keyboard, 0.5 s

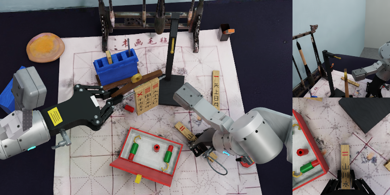R 124 795 244, -26 93 27, 72 0 70, 18. L -57 565 260, 84 23 49, 50 1 -87, 8. Camera 808, 0 91 41, 100 0 0

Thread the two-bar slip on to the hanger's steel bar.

R> a6 r45 w9 i8 e1 j6 x18 L> x8
